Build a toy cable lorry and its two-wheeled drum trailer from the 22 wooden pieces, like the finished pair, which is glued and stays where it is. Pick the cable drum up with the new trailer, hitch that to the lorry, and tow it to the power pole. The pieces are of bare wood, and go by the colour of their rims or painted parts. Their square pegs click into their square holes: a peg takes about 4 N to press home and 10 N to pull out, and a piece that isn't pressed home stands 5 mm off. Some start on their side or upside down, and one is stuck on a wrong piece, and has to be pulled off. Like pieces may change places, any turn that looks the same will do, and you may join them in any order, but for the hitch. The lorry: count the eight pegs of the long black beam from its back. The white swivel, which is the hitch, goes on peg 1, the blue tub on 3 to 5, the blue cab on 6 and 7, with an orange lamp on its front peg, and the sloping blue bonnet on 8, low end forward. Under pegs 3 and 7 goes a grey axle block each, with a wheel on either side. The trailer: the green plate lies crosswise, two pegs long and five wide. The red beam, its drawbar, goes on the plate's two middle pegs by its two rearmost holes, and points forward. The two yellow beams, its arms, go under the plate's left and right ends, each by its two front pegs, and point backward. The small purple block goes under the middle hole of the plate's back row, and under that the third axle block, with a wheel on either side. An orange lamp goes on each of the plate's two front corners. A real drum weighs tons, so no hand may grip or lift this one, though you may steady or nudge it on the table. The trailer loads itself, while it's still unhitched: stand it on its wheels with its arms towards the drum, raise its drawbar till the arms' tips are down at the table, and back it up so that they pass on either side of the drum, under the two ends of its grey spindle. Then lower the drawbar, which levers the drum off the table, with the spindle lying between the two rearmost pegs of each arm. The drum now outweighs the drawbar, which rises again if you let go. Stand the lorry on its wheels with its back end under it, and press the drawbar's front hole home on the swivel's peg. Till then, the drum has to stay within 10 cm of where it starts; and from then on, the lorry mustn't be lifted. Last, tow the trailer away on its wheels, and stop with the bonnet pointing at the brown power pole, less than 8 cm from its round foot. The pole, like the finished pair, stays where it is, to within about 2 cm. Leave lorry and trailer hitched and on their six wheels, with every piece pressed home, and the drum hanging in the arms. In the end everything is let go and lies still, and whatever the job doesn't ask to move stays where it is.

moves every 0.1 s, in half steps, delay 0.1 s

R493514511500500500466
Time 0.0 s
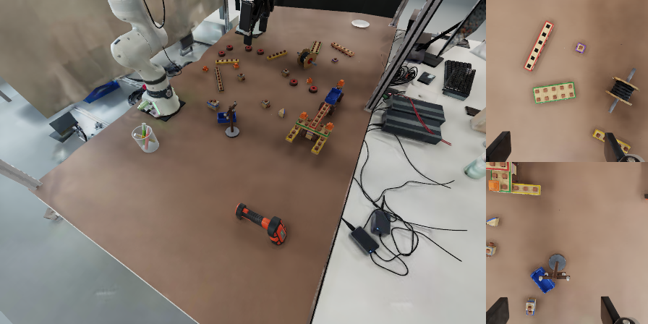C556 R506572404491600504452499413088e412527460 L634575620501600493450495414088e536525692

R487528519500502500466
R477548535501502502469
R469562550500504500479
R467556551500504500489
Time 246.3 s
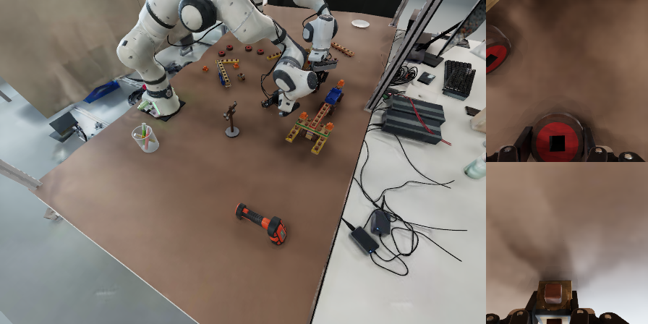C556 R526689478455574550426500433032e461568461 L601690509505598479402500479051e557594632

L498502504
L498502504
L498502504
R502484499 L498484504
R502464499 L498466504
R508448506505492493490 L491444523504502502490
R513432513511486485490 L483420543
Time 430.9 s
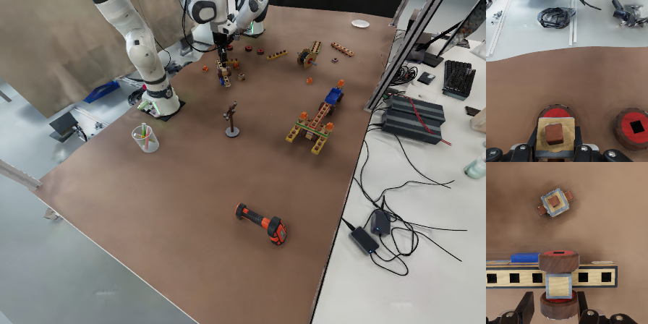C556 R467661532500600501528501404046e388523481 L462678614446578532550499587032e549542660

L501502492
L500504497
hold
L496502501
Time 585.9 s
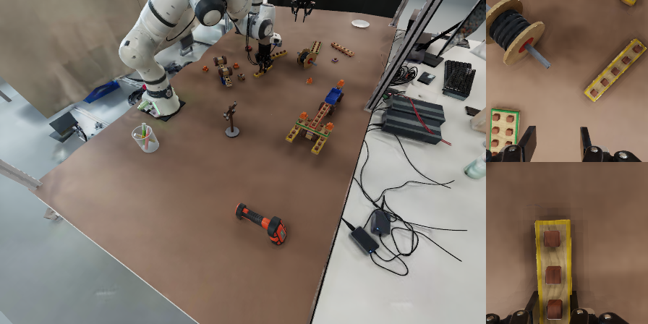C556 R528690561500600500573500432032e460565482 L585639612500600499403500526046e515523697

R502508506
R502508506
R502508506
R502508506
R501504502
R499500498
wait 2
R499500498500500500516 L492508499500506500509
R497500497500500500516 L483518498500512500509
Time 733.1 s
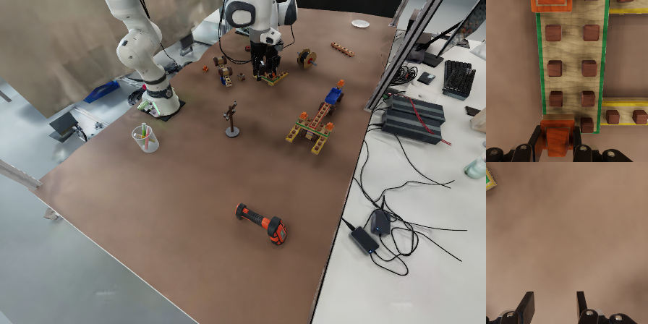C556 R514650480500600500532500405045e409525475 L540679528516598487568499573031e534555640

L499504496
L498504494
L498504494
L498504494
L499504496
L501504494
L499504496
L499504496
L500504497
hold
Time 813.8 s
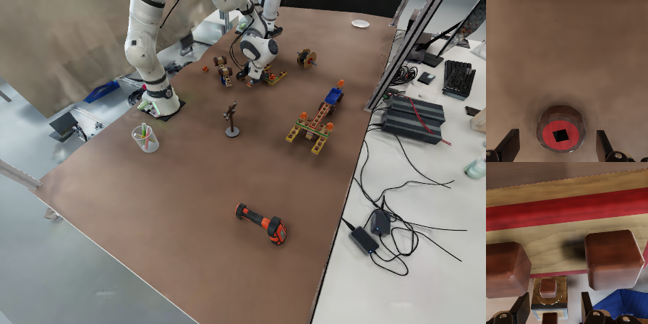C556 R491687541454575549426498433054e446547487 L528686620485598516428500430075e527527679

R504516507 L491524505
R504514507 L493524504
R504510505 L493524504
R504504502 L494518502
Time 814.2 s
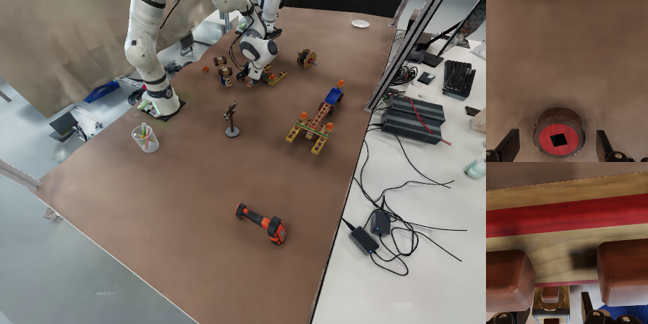C556 R491689542455575548426499432054e446548488 L527688621485598516428500430075e529527677

R506498501 L494514502
R507496499 L496510501
R507496499 L496506501
R504496499 L497506500
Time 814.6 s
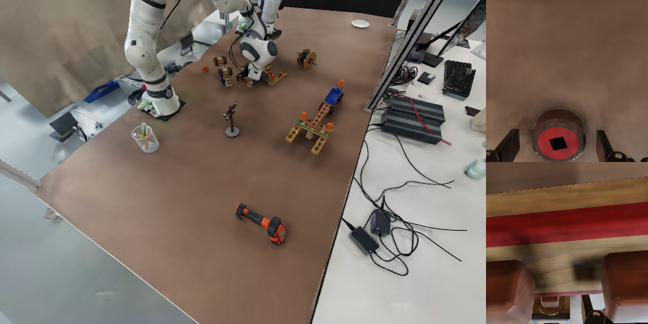C556 R491690542455575549426500432054e447548488 L527690621484597516428500430075e531528675

L497506500
L496504501
L497504503
hold
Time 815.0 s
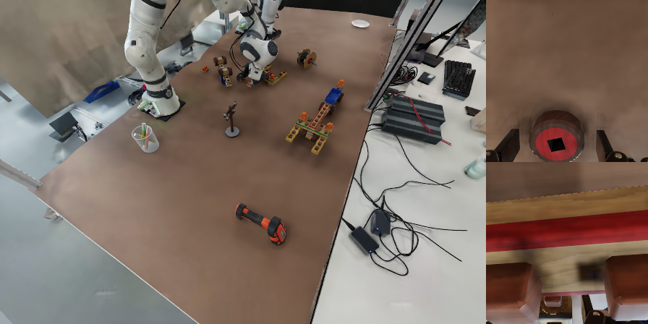C556 R492689542455575549426500433054e447548487 L526690621485598515429501430075e531528675

hold
hold
hold
R499500498501500502460 L500500500500502500460
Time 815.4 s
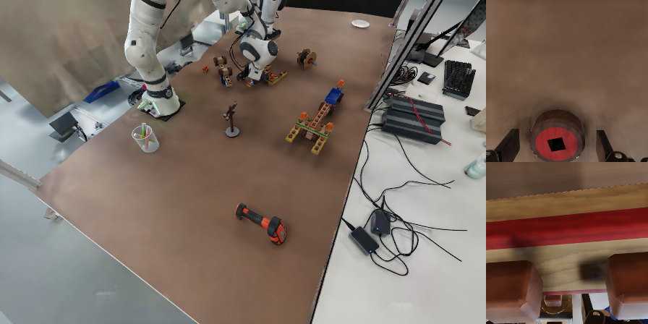C556 R492689542455575549426500432054e447548487 L526691621486598515429501429075e531528675

R499500498501500502460 L500500500500502500460
R499500498501500502460 L500500500498502501460
R500498500501500502460 L500500500498500501460
R500498500501500502468 L500500500498500501460
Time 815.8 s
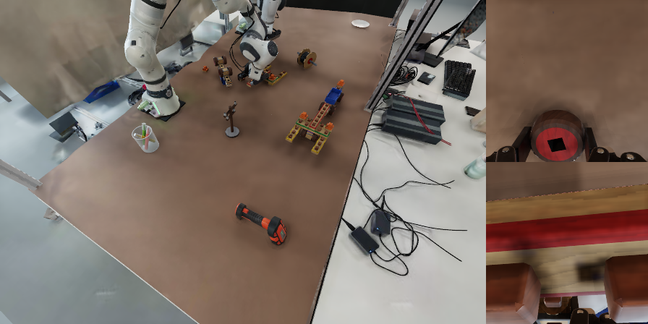C556 R492690542455575549426500433032e447548487 L526691621486598515429501429052e531528675

R500498500501500502468 L500500500498500501460
R500498500500500500468 L500500500498500501460
L500500500498500501460
hold
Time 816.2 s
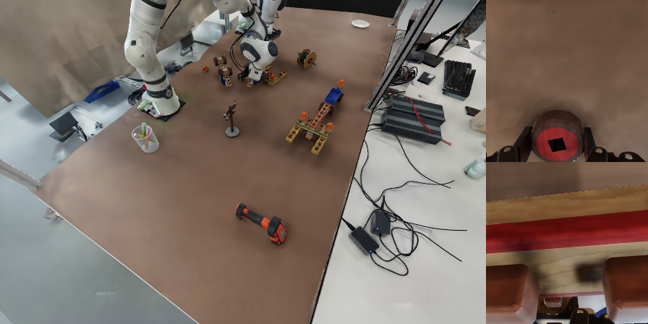C556 R492689542455574550426500433032e447548487 L526691621486598515429501429052e530528675

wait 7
R500482500 L500482500
R500464500 L500464500
R500446513496494493490 L515436493499498498490
R502432524493490485490 L531412487497496497490
R501444536489486478490 L553404482498492494490
R493462542484484474490 L568406475495490491490
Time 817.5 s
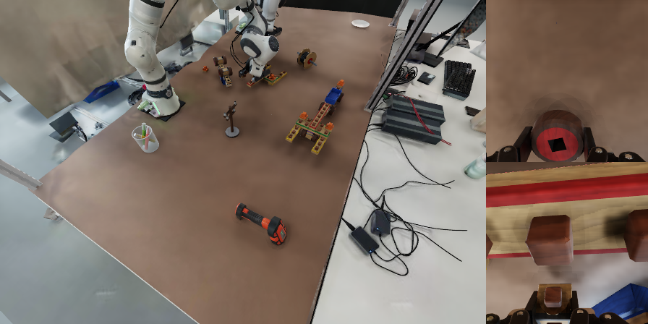C556 R494682545457576549429505430032e443545488 L530684618487598513432501427052e526526680

R491482542481484471490 L575416471495488491490
R489498525482490479490 L554438481499492496490
R491502523482490479490 L553444482499490496490
R497502521481488477490 L557444481497490497490
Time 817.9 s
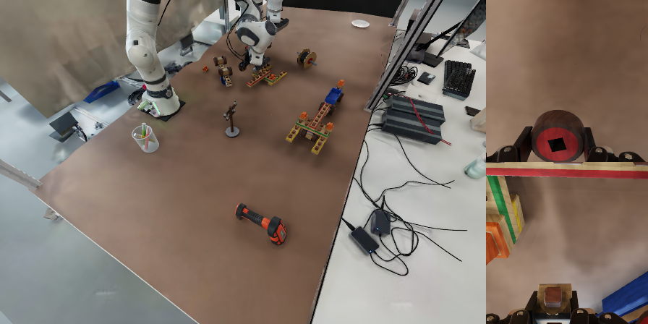C556 R494679552461582543435509424032e439542491 L539676614492599508435501424052e521524687

R501500526480486473490 L569438476498488494490
R500498521484490477490 L557446484500490497490
R499496530482490476490 L560442484499490496490
R500496531480486473490 L562440484501490494490
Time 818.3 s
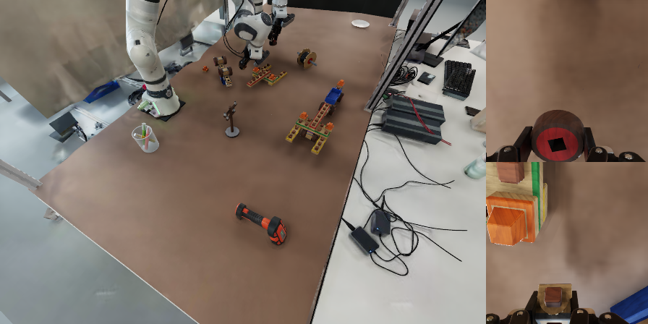C556 R494680557467588535443511419032e437541494 L547670610494600504440500420052e520524689

R502496530480486473490 L561442486499490493490
R502494546479482468490 L564440486499488493490
R505492556476478465490 L564440486499488493490
R509490563475476461490 L555446491501488494490
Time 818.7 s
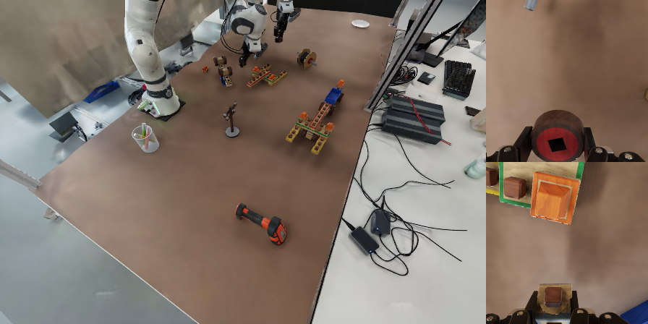C556 R495680563475593525452511413032e434541498 L556663607498600501444499417052e519523691

R515488571475474458490 L546452493500490497490
R519488576481472456490 L528464500503494500490
R522488576484472456490 L515474506
R523490577488472455490 L505480509506498501490
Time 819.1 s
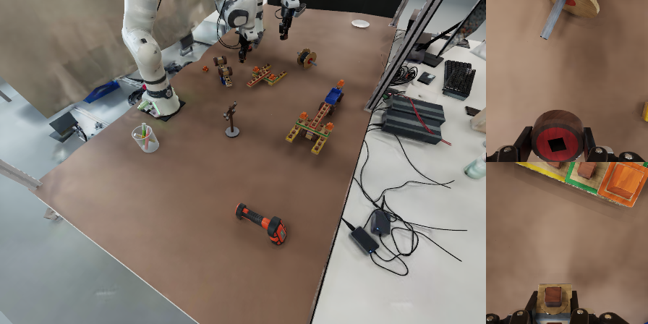C556 R495678574490599512469508405032e430541505 L563659604500600498448499415052e518523692

R524492579491472455490 L502484509
R525496580494472453490 L502484509
R524498582497472453490 L499484508
R522500583501472452490 L501486507
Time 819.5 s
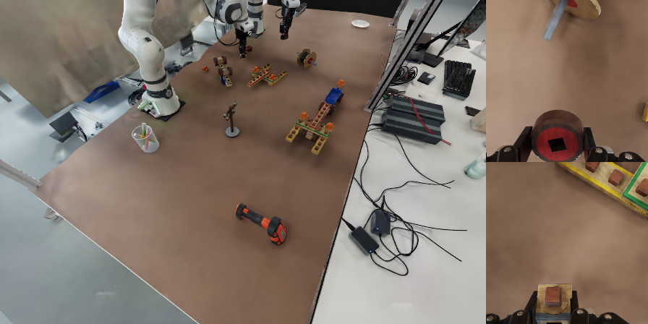C556 R497676584510599507486508401032e425541511 L563658605500600499448499415052e518523692

R518500584506472454490 L501488504
R517498582506472454490 L500494503
R514498582506472454490
R511496582507472452490 L497502500
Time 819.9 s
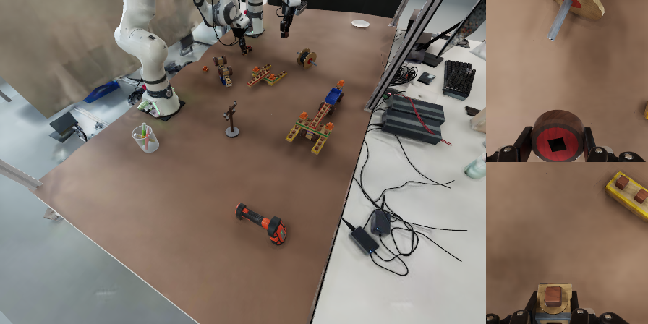C556 R500675595531594510503510401032e420543518 L563656605500600500448501414052e517523693

R507496586507472452490 L497504500
R506496589504472452490
R506498591504472452490
R505500574505478465490
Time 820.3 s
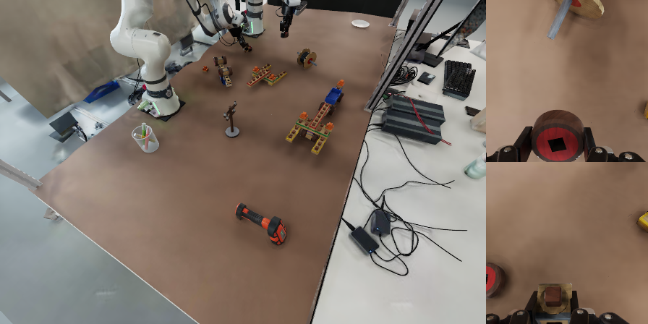C556 R502674604551585517519508402032e411548528 L563656605501600501448501414052e517523693

R505502571503480466490
R504504564501480470490
R506502555501482473490
R502508553501484476490
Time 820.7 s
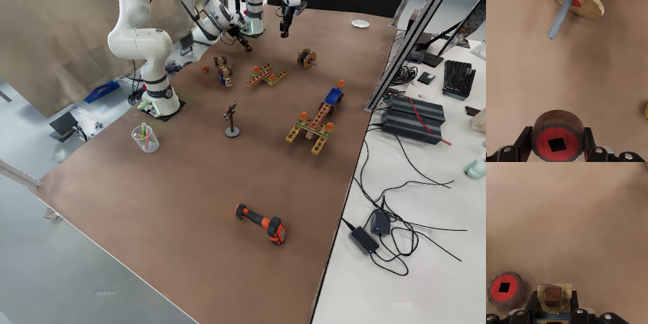C556 R503673612562576521528504404032e400556539 L563656605501600501448501414052e517523693

R500514547500486479490
R499516543502488480490
R495516535503490487490
R495518528504492492490
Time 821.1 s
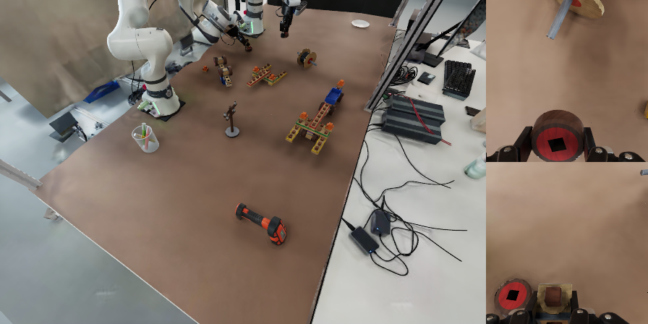C556 R504673616569569523532499405032e392564545 L563656606500600501448501414052e517523693

R494520524505494496490
R494522518504494499490
R493522516506496501490
R490518516506496501490
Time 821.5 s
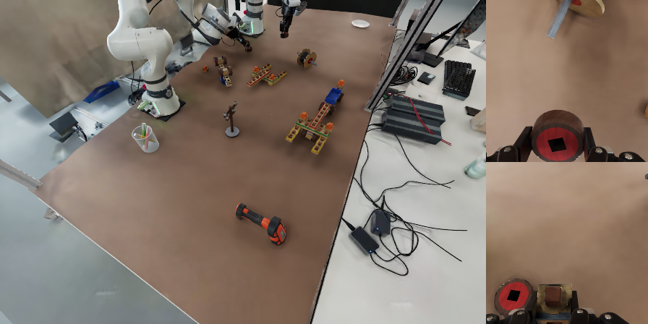C556 R505676617570567523534497406032e390569547 L563657606500600501448501414052e517523693

R490512516506496501490
R490508516506496501490
R490506516506496501490
R489506515506496501490
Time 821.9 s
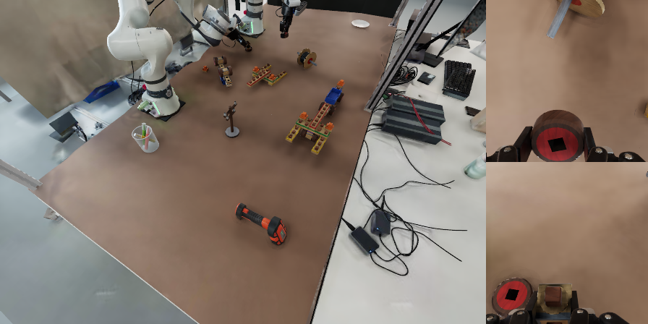C556 R505677617571567523534497406032e389570548 L563657606500600501448501414052e517523693

R487506516504496502490
R489506512
R494504508
R497502505
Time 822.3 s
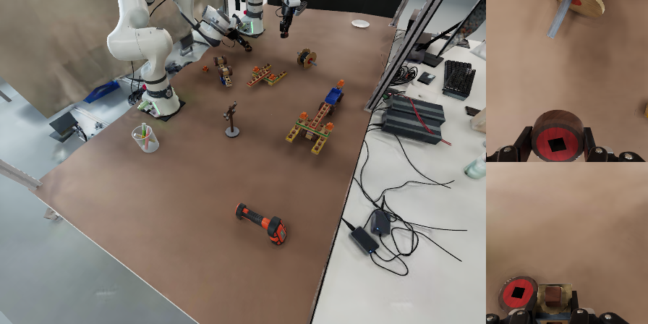C556 R504677619570567525535499406032e389571549 L563657606500600501448501414052e517523693

hold
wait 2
R503500510501504502490
R506500523501510502490
R512500542501518502490
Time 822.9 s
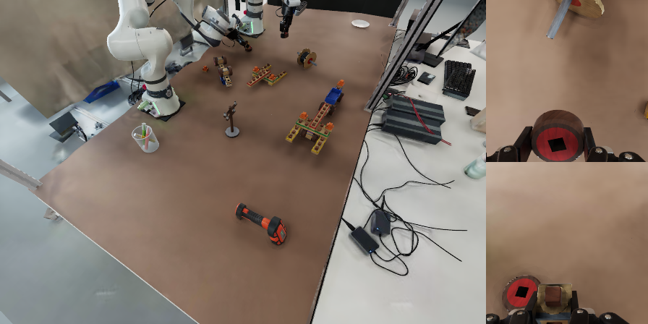C556 R504677620570567526535500406032e389572549 L563657605500600501448501414052e517523693

R515502550498524501490
R513500547498522504490
R512496542498518504490
R513492534498516504490
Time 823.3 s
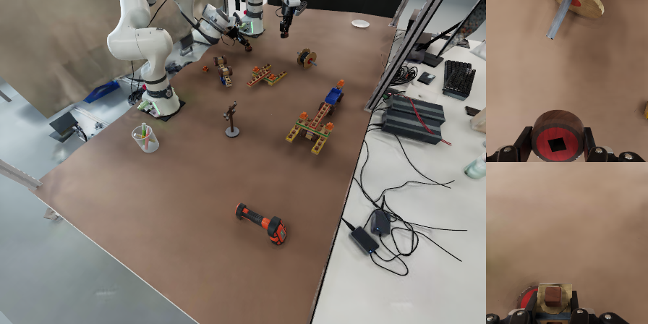C556 R505678627573566520526500404032e391573549 L563657605500600500448501414052e517523693

R513492525497514503490
R511494519495512504490
R508500516495510504490
R506504513495510504490
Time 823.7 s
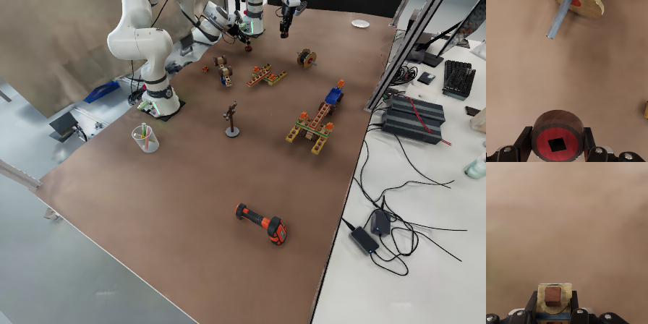C556 R506677631574566516520502402032e394574549 L563657605500600500448501414052e517523693

R505506509494508502490
R504508505493504504490
R504510502491502502490
R503510497493502504490
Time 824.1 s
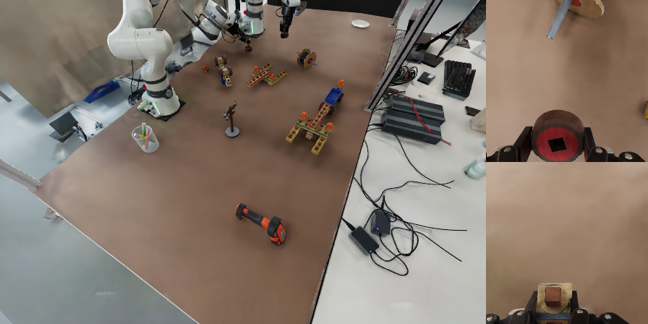C556 R507677634574566514517503401032e395575550 L563657605500600500448501414052e517523693

R505510496493502504490
R503508495493500504490
R503508495491500502490
R503508495491500502490
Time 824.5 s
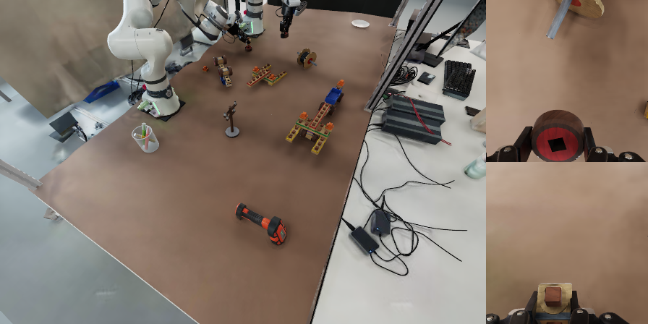C556 R507678634574566514516503401032e396575550 L563657605500600500448501414052e517523693

R502508496493500501490
R502508496493500501490
R502506496494500502490
R502504496494500502490
R503504497494500502490
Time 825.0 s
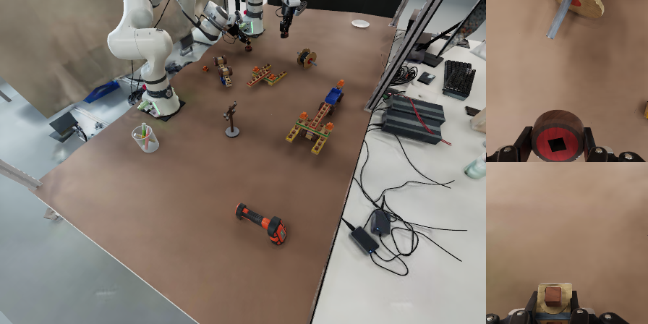C556 R507679633574566514516502401032e396576550 L563657605500600500448501414052e517523693

R502504496494500502490
R500504497
hold
R499502498
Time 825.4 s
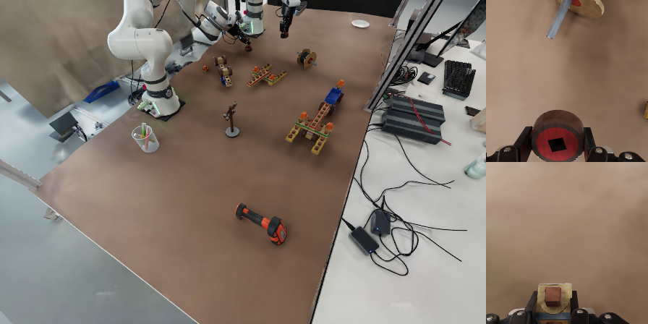C556 R507679633574567513517500401032e397576550 L563657605500600500448501414052e517523693

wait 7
R499500498
hold
hold
R499502498
hold
hold
hold
R500502497
R500504497
R500504500
R500504500
R500504500
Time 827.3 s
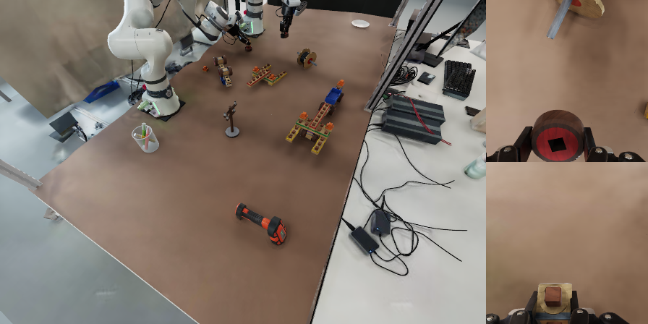C556 R507680633573567512517500401032e397576550 L563657605500600500448501414052e517523693

R500506500
R500506500
R500506500
R502506499
R502506499
R502506499
R503504500
R501504502
R501504502
R501504502
R501504502
R501504502
R501504502
R501504502
R501504502
R501504502
R501504502
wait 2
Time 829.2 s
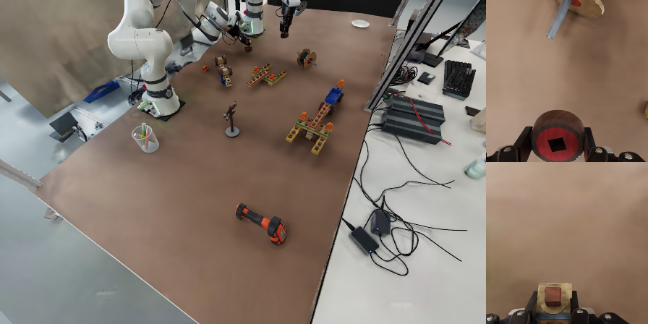C556 R507681633573567512516499401032e397576550 L563657605500600500448501414052e517523693

R499494506
R499494506
R499496506
R500500503
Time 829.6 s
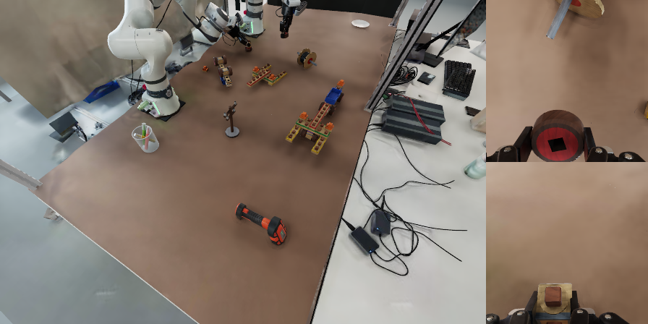C556 R507682633573567511516499401032e397577551 L563657605500600500448501414052e517523693

R500502503
R500504503
R500506503
R500506503
R498512501
R497516500
R496522501
R494524499500500503490
R493526498
R492532496
